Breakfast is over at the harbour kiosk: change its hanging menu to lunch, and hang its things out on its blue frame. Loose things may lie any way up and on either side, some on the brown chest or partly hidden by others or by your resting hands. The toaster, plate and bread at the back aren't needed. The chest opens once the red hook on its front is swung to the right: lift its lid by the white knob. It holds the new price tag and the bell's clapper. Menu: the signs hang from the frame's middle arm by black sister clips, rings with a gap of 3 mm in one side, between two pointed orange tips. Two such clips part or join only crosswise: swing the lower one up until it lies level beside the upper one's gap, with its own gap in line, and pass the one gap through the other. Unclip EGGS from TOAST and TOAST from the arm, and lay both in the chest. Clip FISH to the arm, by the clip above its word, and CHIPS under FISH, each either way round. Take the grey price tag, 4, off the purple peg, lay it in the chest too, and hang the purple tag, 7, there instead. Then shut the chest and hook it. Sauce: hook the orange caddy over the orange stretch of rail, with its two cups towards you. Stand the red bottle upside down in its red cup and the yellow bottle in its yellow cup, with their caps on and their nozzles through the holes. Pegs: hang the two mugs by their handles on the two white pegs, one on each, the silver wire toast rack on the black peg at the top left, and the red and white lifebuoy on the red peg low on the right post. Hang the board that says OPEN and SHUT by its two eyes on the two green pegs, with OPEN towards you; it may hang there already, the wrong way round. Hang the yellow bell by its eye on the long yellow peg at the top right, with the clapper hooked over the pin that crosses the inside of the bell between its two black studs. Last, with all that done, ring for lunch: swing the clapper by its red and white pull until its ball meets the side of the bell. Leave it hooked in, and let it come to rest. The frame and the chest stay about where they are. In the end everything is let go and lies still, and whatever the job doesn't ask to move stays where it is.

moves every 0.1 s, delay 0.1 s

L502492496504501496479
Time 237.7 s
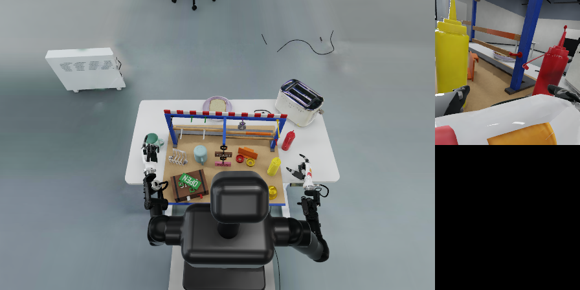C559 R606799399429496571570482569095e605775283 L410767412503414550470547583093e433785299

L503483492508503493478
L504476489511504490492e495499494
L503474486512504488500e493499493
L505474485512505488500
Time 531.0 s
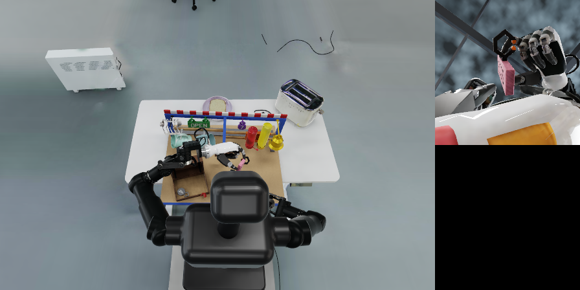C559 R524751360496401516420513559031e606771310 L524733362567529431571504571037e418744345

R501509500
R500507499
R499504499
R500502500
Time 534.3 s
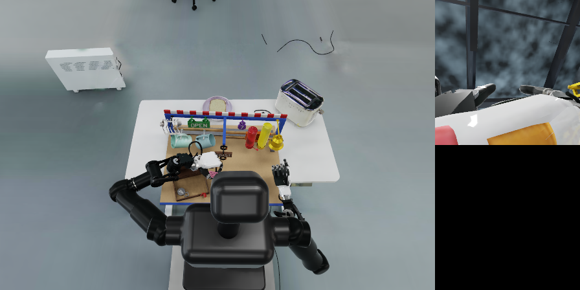C559 R581754374499403524517523596031e600775272 L495772367527587459573509567037e402737334

R521499506500511499500e481510496 L486521499506502508490
R521499506500512498500e477512498 L486520500506501508490
R529500507499516498500 L481526502509501511490
R522500505500512499500 L485521500506501508490
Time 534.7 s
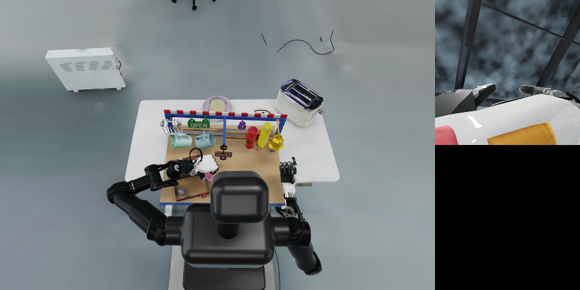C559 R590754377500403525536523590031e595778271 L488781368513595470573511567037e400737331

R518499505500510499500 L486521500506501508490
R523500507500513499500e485509507 L482527502509502510490
R517499505500510499500e485508506 L486522499506502508490
R513501504500507500500 L485521499506501508490
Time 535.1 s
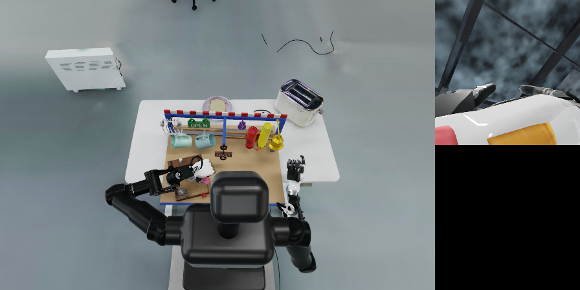C559 R600754379503403525552523582031e591781274 L481791368499598482574513567037e399737329

R513500504500507500500 L483524502508501509490
R511500503500506500500 L486522499505501508490
R504499501500503500500 L488517499505501507490
L489515500505501506490
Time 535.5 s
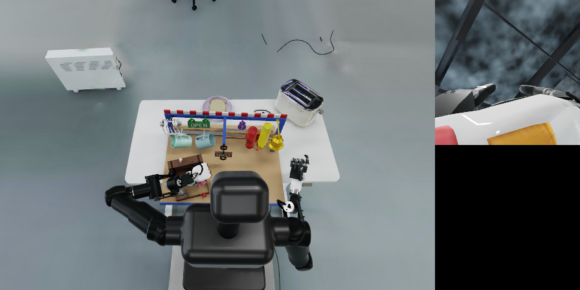C559 R603754381505403525558523578031e589782275 L475799370487599493573514567037e398738328

L491515498503501505490e501494503
L493512499503500504490e502492506
L494507501503500503490
Re495502501 L496505501502501502490
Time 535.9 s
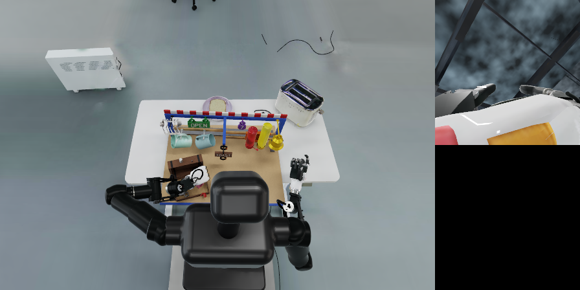C559 R603754381505403525558523578031e588782275 L472803369482598498573515567037e398737329

Re495502501 L495506501502500503490
L494507501502500503490e503493506
L495508500502500503490e503490508
L495506501502500503490
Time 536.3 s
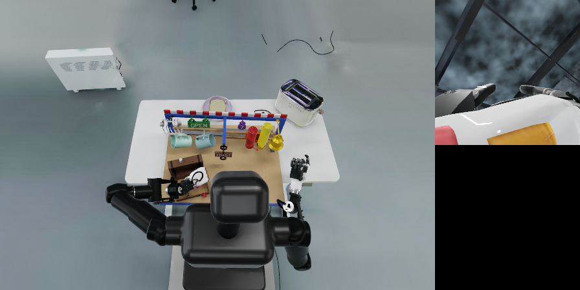C559 R603754381505403525558523578031e587783275 L471805370479598500572516567037e399736330

L497505500
L499502501
Le502496503
Le502496503
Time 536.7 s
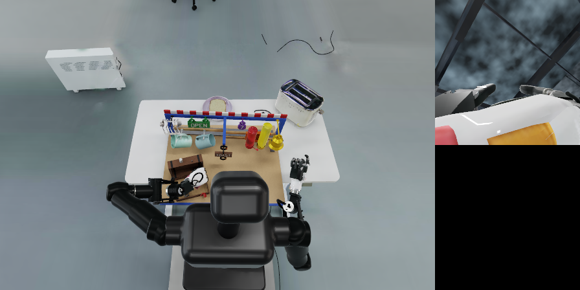C559 R603754381505403525558523578031e587783275 L470807370477597501572516567037e399735331

hold
hold
hold
hold
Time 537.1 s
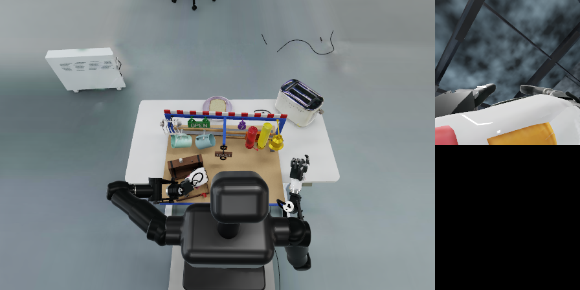C559 R603754381505403525558523578031e587783275 L470807370477597501572516567037e400734332

hold
L499507499
L499513499501500500490
L499511498
L500509498e505496507
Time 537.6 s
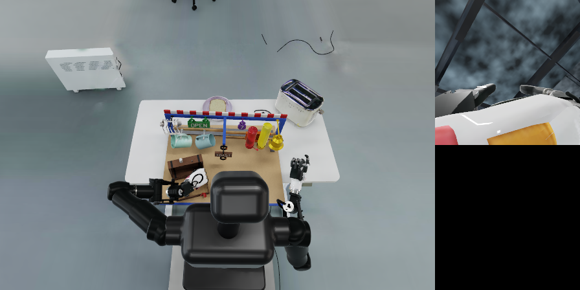C559 R603754381505403525558523578031e587783275 L470810370477597502572516567037e400735332

L500508500e506494509
L500508501
L500507500
L500507499
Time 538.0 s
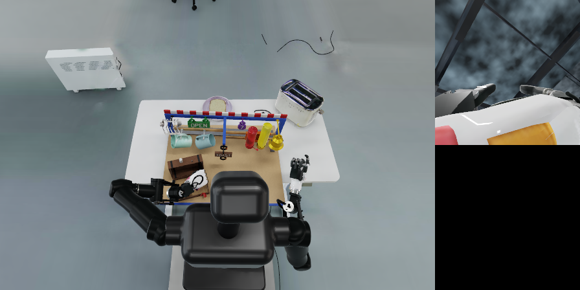C559 R603754381505403525558523578031e587783275 L470813370477597502572516568037e402734334

L500507499
L500507499e505497506
L500504499e504496506
hold
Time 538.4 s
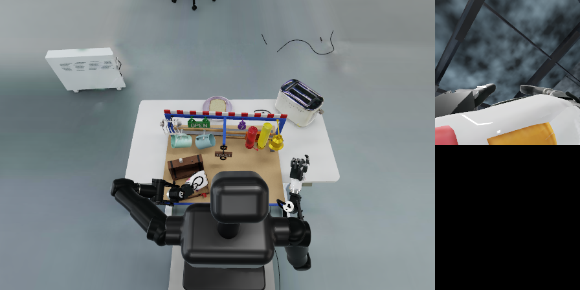C559 R603754381505403525558523578031e587783275 L470815369477597502572516568037e403735335

hold
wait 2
L500500500500500500533
L500500500500500500533
L500500500500500500521
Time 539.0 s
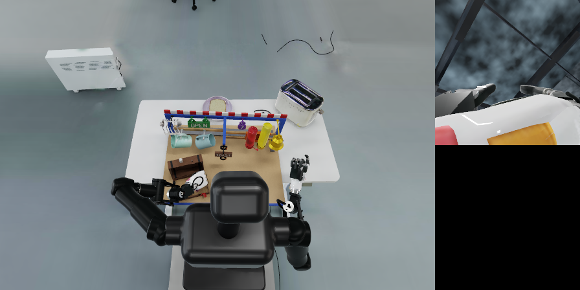C559 R603754381505403525558523578031e587783275 L470815369477597502572516567047e403735336

L500500500500500500506
hold
hold
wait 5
R495502501502496503526 L503488499
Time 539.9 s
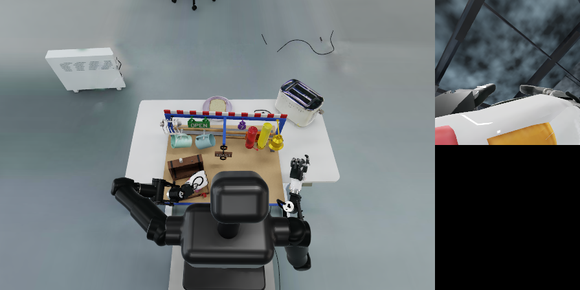C559 R603754381505403525558523578031e587783276 L470815369477597502572516568059e403733336

R490503501504493507526 L506476499
R486507503505490510514 L504466502500500501500
R484507503505488511505 L499463503499499502500
R490505502502492506500 L499476503
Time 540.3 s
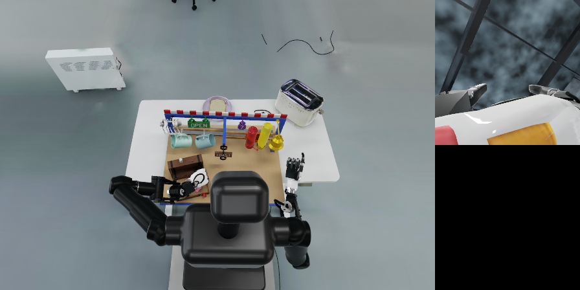C559 R598755381514403519543523587054e586783277 L470804369475597499571519568059e402729335

R491504502501494505500 L495477504500498501500
R490505502502492507500 L489471504498496503500
R488506502502490507500e509498504 L489465508499497503500
R488506502501490506500e512496503 L487466508499497503500
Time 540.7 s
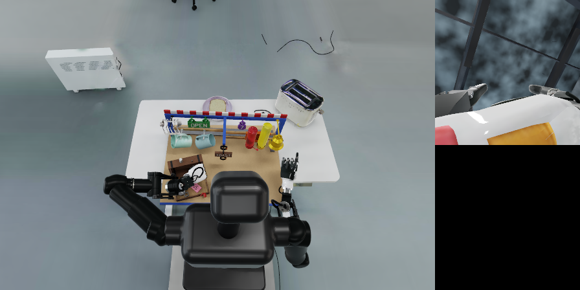C559 R594756381520404518533524591054e586784278 L468795370473596496568522570059e400722334

R487505502501489506500 L483467509500496504500
R487505502500489506500 L483468509500497504500
R487505502500489505500 L480471510501497504500
R486505502500489505500 L476473513502496504500
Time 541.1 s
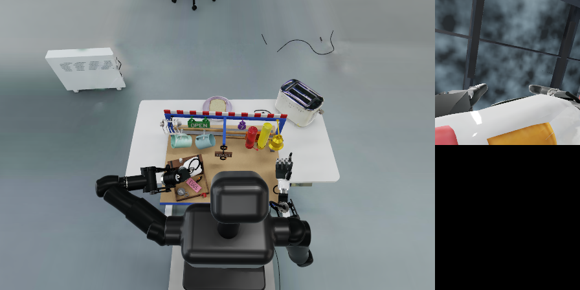C559 R588758382526406520513524596054e591782279 L460781373467594493563527573059e397713328

R487506502499489505500e515495505 L476475512501496504500
R487506502498489504500e517493504 L474477513502495504500
R486505503498488503500 L471480514503495503500
R486505502498488503500 L470483513502495503500
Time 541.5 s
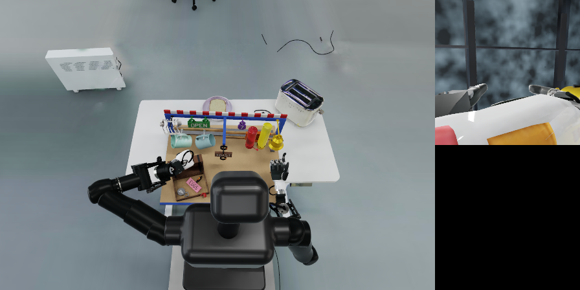C559 R582760383529408526495526596054e595780281 L449772378462592493557529577059e395708322

R487505502497488502500 L469487513502494504500
R486506502497488502500 L468491514502494504500
R486505502497489502500 L468493513501493504500
R485506502496487501500 L469499515501493504500
